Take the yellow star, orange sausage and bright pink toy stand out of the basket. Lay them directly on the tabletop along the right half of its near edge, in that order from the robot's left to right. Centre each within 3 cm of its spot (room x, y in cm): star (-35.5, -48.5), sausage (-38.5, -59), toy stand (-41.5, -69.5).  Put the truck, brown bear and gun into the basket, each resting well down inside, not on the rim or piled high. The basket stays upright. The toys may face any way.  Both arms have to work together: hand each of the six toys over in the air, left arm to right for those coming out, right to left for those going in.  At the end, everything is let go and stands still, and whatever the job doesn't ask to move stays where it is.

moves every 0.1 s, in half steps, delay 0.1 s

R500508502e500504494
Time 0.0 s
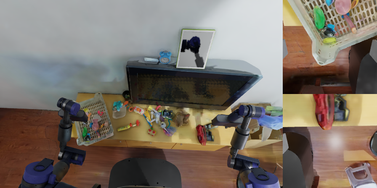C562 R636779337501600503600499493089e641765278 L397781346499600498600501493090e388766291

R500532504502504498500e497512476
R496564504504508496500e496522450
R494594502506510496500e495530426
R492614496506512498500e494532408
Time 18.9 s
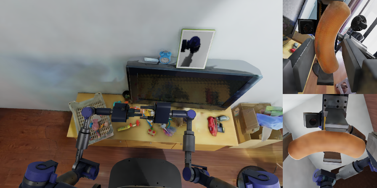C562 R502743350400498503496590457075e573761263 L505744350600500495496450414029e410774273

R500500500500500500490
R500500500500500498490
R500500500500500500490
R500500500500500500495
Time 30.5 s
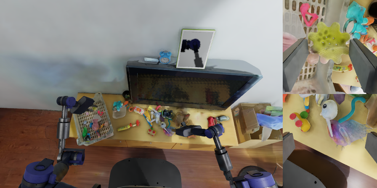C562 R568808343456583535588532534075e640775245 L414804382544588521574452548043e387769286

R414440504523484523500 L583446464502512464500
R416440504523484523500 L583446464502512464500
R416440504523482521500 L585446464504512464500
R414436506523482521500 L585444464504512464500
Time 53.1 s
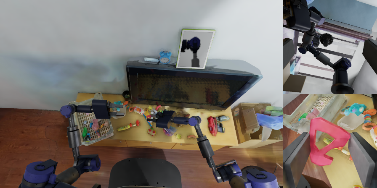C562 R524794358420554526552543574038e622775262 L477738352600500496501403526074e412773277

R678620490468524461500e557496485
R689598480470528461500e557494485
R774618456453546444500e577488481
R695576471470532461500e554490488
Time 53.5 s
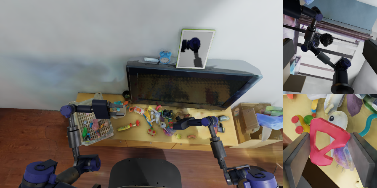C562 R572824354451585519582537544038e637774258 L477738352600500496501403526074e412773277

R679548464476532465500e549490486
R736548442468546453500e563484481
R747532437470548451500e565482483
R680512446478536465500e548484488
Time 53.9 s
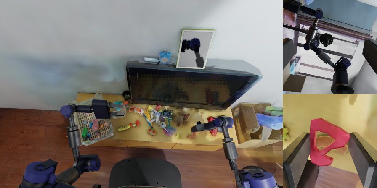C562 R618836344485599508599514510038e649771255 L477738352600500496501403526074e412773277

R605502465487522479500e528490493
R539500486496508492500e510496498
R506500498
hold
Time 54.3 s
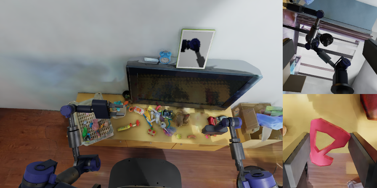C562 R638837338500600501600500495038e655769253 L477738352600500496501403526074e412773277

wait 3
R500530502e494502498
R500584498e484508493
R500596492e482508491
R498550492e490504496
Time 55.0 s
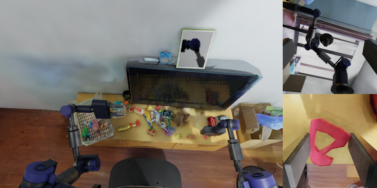C562 R638848338499600501600501495038e654770252 L477738352600500496501403526074e412773277

R498510498
hold
hold
hold
R500500500498500500514
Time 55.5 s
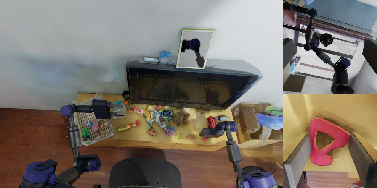C562 R638852336499600500600501495038e653770251 L477738352600500496501403526074e412773277

R500500500500500500514
R502500502500500500505
hold
hold
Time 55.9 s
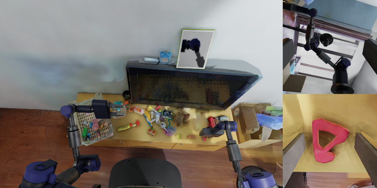C562 R638852337499600500600501495052e653770252 L477738352600500496501403526074e412773277

hold
R500480498
R500460500
R514446507506510498538
R529436513510522498538
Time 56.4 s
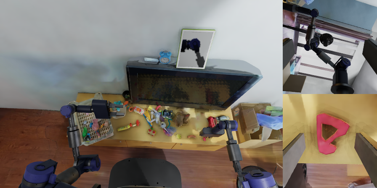C562 R637847337499600500600501494060e653770251 L477738352600500496501403526074e412773277

R555436524514528497520
R576436533514532497500
R573446529512528497500
R563454525512522497500
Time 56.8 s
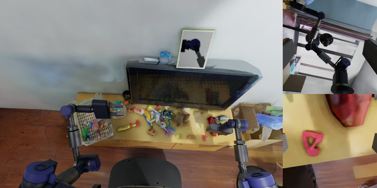C562 R649833343502600510596501474090e657768250 L477738352600500496501403526074e412773277

R535476514506512500500
R510494504
hold
hold
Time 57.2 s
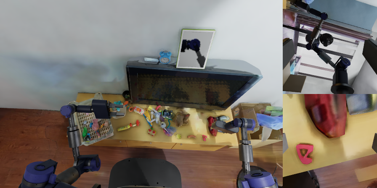C562 R656828345504599513594501466090e660767250 L477738352600500496501403526074e412773277

hold
R502528508e492504502
R507592516500504500500e478510503
R509638516e468514503
R504616506e474510503
R500550500e488504503
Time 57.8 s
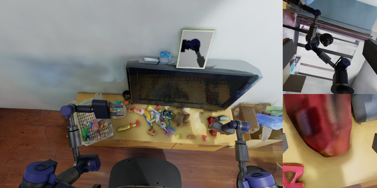C562 R658848347504599513593501464090e656769250 L477738352600500496501403526074e412773277

R500508502
R500500502
hold
hold
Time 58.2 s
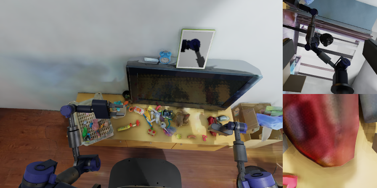C562 R658852347504599513593501464090e655769250 L477738352600500496501403526074e412773277

hold
R500504500
R500510500
R500510500
R500506500
R500502500500502500494
R500502500500502500494
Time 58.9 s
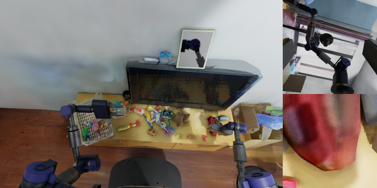C562 R658853348504599513593501465088e655770251 L477738352600500496501403526074e412773277

R500502500500500500488
R500500500500500500488
R500500500500500500488
R500500500500500500488
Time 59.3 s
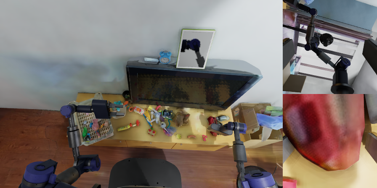C562 R658853348504599513593501464072e654770251 L477738352600500496501403526074e412773277

R500500500500500500488
R500500500500500500488
R500500500500500500488
R500500500500500500494
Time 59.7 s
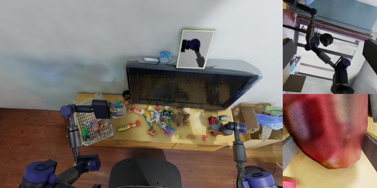C562 R658853348504599513593501464065e654770251 L477738352600500496501403526074e412773277

R500500500500500500494
R500476500500500500494
R500452500500500500504
R483442485
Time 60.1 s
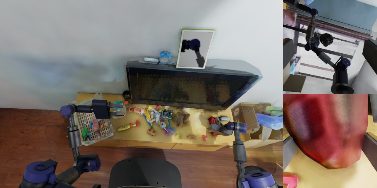C562 R657851347504599512593501464065e655770250 L477738352600500496501403526074e412773277

R467440471
R450442456
R440444449
R435448443
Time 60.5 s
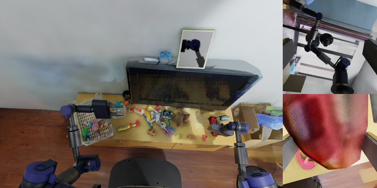C562 R650837342504599513593501464065e655770245 L477738352600500496501403526074e412773277

R435448441
R433448441
R433448443
R434448445
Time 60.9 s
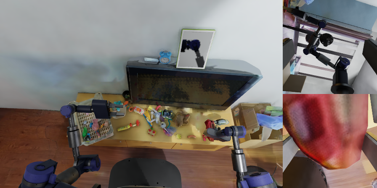C562 R636826330504599513593501464065e652771238 L477738352600500496501403526074e412773277

R436448445
R444456452
R452464460
R475480479
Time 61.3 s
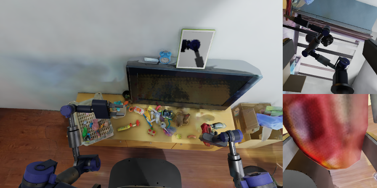C562 R623816319504599513593501464065e648773235 L477738352600500496501403526074e412773277

R494494494
hold
hold
L506502500500502502500e502498504
L526508495502508508500e503494518
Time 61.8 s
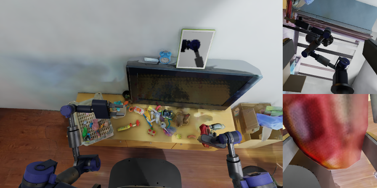C562 R621814317504599513594501465065e647773234 L477739352600500496501403526074e412773278

L550516488509516518500e506486536
L565524483513524529500e508478556
L573534481516530539500e511468572
L573546483520532547500e514458581
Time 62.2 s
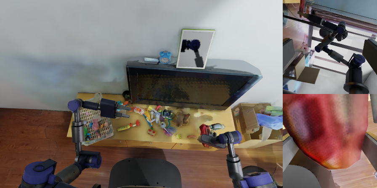C562 R621814317504599513594501465065e647773234 L488743348597517482520404518074e414769286

L563556487524532555500e516450587
L544560498529532561500e516440591
L521562513533530567500e518430593
L493558530537524572500e520422589
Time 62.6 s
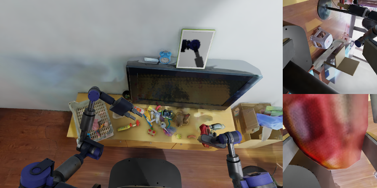C562 R621814317504599513594501465065e647773234 L500756346574559468560420492074e417758304

L468546551539518574500e520418583
L449528570539514574500e519412577
L434506583541508572500e519412569
L426484589541502566500e517416559
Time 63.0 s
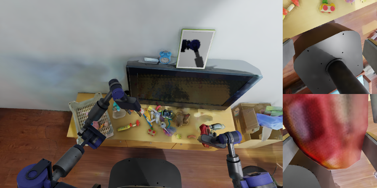C562 R621814317504599513594501465065e647773234 L492765357528595484589468466074e421741321

L424468587539498560500e514422547
L429456579534496553500e514430539
L441452563528496543500e511442530
L454458548521496531500e507458520
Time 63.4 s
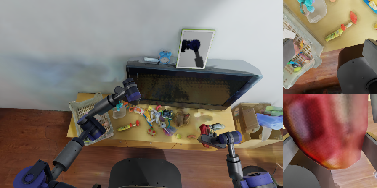C562 R621814317504599513594501465065e647773234 L477758374486599510592517465074e424726330

L473474527513498517500e503476512
L490490510504500506500e500492504
L498496502
hold
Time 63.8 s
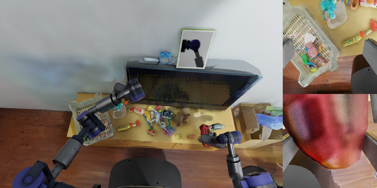C562 R621814317504599513594501465065e646773234 L473754379475595517590529468074e425721333

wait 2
R482504509500498502500e488504511
R427512533500490508500e459512532
R355518562503478516500e419520562
R284510586505466522500e384518585
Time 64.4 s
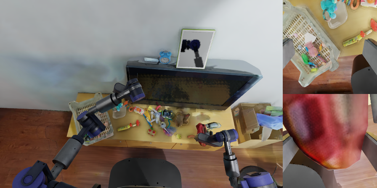C562 R611816321500599513595505469065e640774239 L472754379475595517590530468074e425721333

R226490594509454524500e357508606
R184458594515444521500e337488617
R306464555511466512500e401486570
R300444543514464509500e399472571
